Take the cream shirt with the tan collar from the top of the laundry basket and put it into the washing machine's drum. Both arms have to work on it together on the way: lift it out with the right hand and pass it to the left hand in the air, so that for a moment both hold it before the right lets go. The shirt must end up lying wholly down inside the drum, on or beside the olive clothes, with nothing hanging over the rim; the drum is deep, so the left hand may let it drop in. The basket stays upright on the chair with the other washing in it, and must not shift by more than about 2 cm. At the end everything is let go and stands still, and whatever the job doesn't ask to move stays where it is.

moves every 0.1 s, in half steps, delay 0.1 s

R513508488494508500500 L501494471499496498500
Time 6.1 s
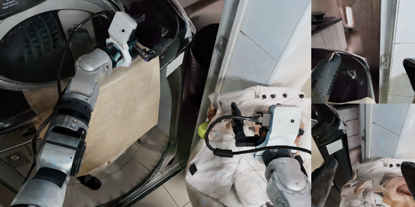C559 R551635328494523597600506505076e552639242 L501628375573506568567507426077e460623295

R524518475488518503500 L503488443498494494500
R532522467486522503500 L508472423499494492500
R531524466484522504500 L509458423501494491500
R533524465484524504500 L507466422499492492500
R529524466484522504500 L504474425497492493500
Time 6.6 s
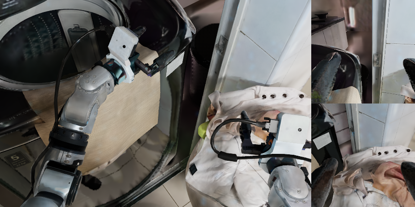C559 R556638323507531595599507491076e551640241 L502626362570504571571504430077e457636287

R532530467484524504500 L508482425498492494500
R536536466482524503500 L515488427496492495500
R533538469482522503500 L518496432497494497500
R534544471484522502500 L527502433
R532552472484522504500 L533510437
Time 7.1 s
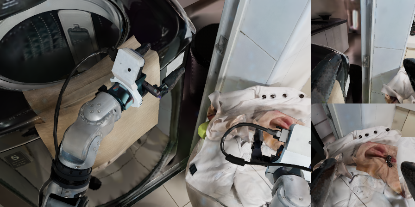C559 R564645316523542588596507472076e549642240 L506621346567501574574499433077e459644279

R532552474484522502500 L536512440
R525536483487516501500 L523512460
R521532487490512502500 L518514469
R518532486490510502500 L519516473
R516532487490510502500 L520516470
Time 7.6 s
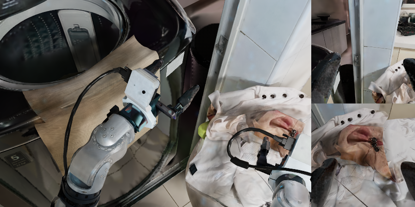C559 R569653312532550580591506460076e547644239 L512620336567501574574499433077e463647274

R513526490492510501500 L516514476
R511524491494508500500 L513516479
R510520492496506500500 L511516485
R508518493496506500500 L509516485
R508516493494506500500 L509514485
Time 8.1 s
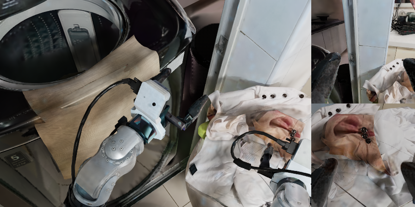C559 R572657311536554576589505454076e546645238 L516621331567501575575500433077e465648272

R506518493494506500500 L507516486
R506516493496504500500 L506516489
R503510497 L504514494
R501506497 L501514497
R499506498 L500514500
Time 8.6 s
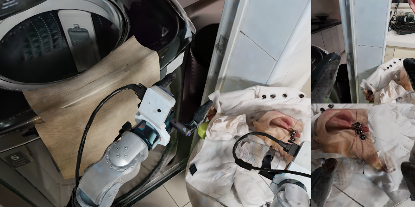C559 R574659310539555574587505451076e545645238 L518621328567501574574500433077e466648270

R499506498 L500512500
R499506498 L500512500
R499506498 L500512500
R499504498 L498512501
L500508500
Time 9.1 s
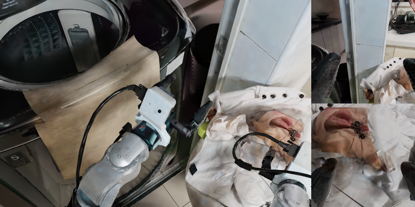C559 R574659310539555574587504451076e545645238 L518622328566502575575500434077e466648270

L500506500
hold
hold
hold
hold
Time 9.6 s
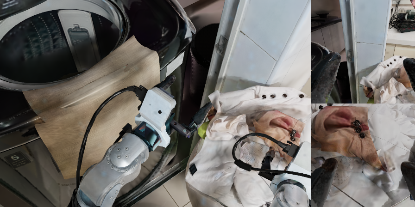C559 R574660310539556573587504451076e545645238 L517623328566503575575500434077e466648270

R508522519
R517544536
R515536533
R515532533499500498500
R514530533
R514526529
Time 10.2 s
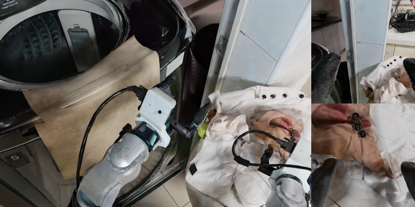C559 R576667315539557573587503451076e546644240 L517623328566503575575500434077e466648270

R510524524
R508520525
R506516526
R504510520
R502506516
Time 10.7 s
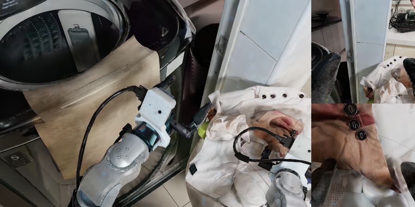C559 R579673319540557572587503450076e546642244 L517623328566503575575500434077e466648270

R503504518
R504504520
R502502516
R500502515
R500500515
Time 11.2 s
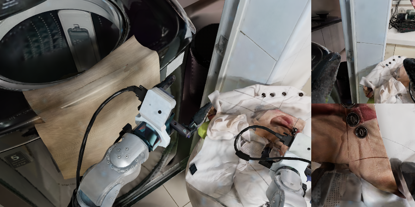C559 R581676322540557572587503450076e546640247 L517623328566503575575500434077e466648270

R499498513502500499460
R497496510502500499460
R497492508502500499460
R497488510502500499460
R499488507502500499470
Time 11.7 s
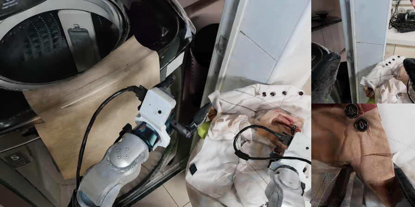C559 R580677322539557572587503450027e546639248 L517623328566503575575500434077e466648270

R500490506502500499478
R500494504502500499478
R500494504502500499478
hold
hold
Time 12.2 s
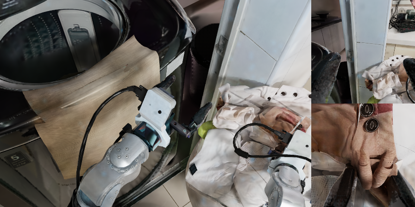C559 R580676323540557572587503450023e546639248 L517623328566503575575500434077e466648270

hold
hold
hold
R497466499504498498490
R495434498506494498490
R488412498507492497490
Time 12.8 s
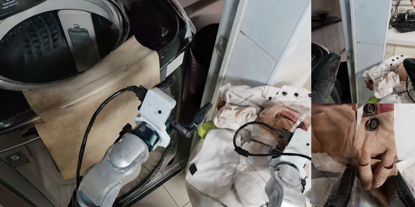C559 R580672324540555574587503451023e546639248 L517623328566503575575500434077e466648270

R486412497506494498490
R476412499507494497490
R468412502508492499490
R461404510511490495490
R453404513513490495490
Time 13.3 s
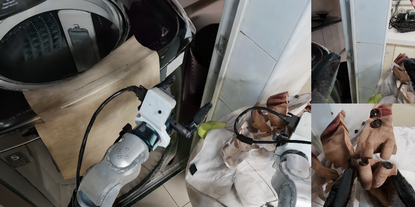C559 R576652325537549579590502456023e548638248 L517623328566503575575500434077e466648270

R440406518514488497490
R434410518514488497490
R434410518513488495490
R434412518513488495490
R434412518512486493490
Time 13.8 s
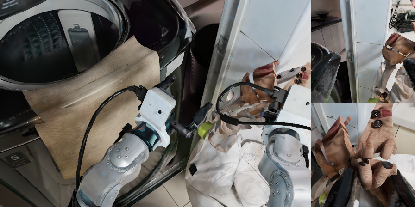C559 R563630329533538587593502464023e545633255 L517623328566503575575500434077e466648270

R432416519510486494490
R434418518510488494490
R432418519511488495490
R446434516506492498490
R456450514
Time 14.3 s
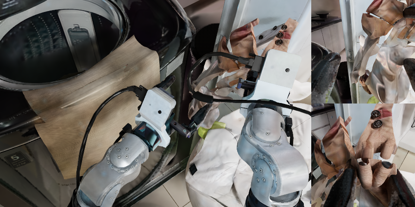C559 R548608334526525593596501473023e539625264 L517623328566503575575500434077e466648270

R470472510
R478480509
R489494505e500484506
R496504502e507492501
R493508503
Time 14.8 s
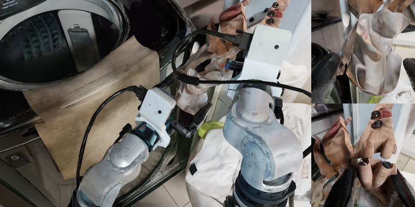C559 R543601335527525593596501472023e535618269 L517623328566503575575500434077e466648270

R491506504
R494508502
R496508502
R496506502
R499504503
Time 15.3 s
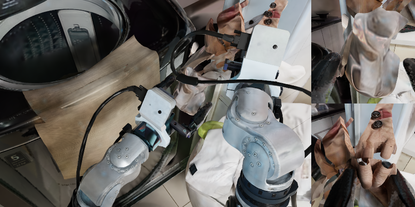C559 R542601336525526593596501474023e535618269 L517623328566503575575500434077e466648270

hold
hold
hold
hold
Re500500500 Le497500503
L522500521499498498500
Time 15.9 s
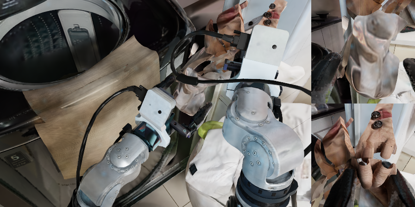C559 R542602336525526593596500474023e535618269 L517623328566503575575500434077e466648270

Re500500500 L524498521e509490516
L538500534
L526500522
L532502530
L533502532
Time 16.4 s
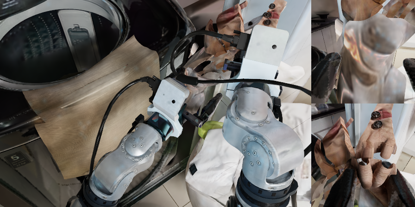C559 R542602336525526593596500474023e535618269 L523623334566503575576500434077e469646274

L530498531
L523500530
L519498525
L518496523
L514494518
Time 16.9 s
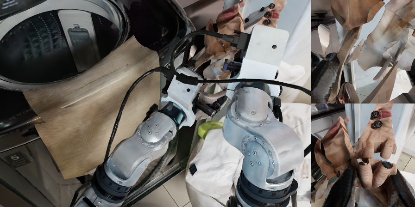C559 R542602336525526593596500474023e535618269 L529624339566504575575499434077e472643277

L511492515
L511492515
L511492515
L509490511
L506490510
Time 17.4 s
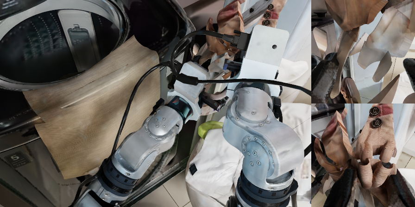C559 R542602336525526593596501474023e535618269 L532624342566504575575499434077e474641279

L506490510
L506490508502498499460
L502490506502498499460
L501490502502500499460
L499490503502500499460
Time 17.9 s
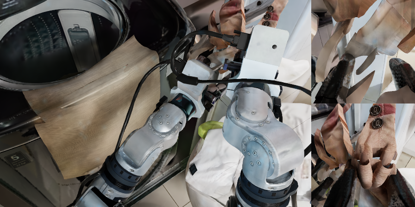C559 R542602336525526593596501474023e535618269 L533625344566504575575499434042e475640279

L501490502501500497460
L501490502501500497460
L498492501502500499460
L500492500
L500492500
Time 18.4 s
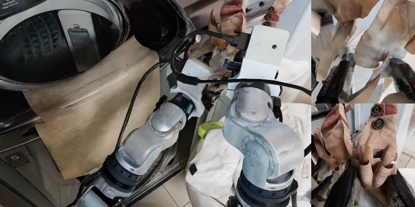C559 R542602336525526593596501474023e535618269 L533624344566504575575499434041e475640279

L502494499
L500494500
L500496500
L500496500
L500496500
hold
R500502500500500500524
R500502500500500500524
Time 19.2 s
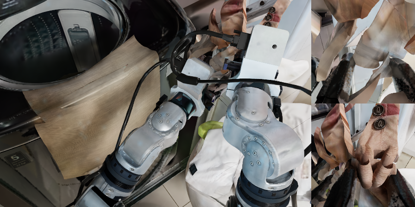C559 R542601336525526593596501474025e535618269 L533624344566504575575499434041e475640280

R500500500500500500519
hold
hold
hold
hold
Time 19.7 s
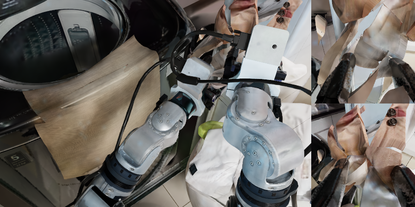C559 R542601336525526593596501474046e536618268 L533623344566503575575499434041e475639280

R499496481504496498491 L486492519499494498490
R500492463507492497491 L471480540501486497490
R502490456509490496531 L455478553500482500490
R505492459509492496535 L443480556498482501490
R504494468507494497522 L447486545498486501490
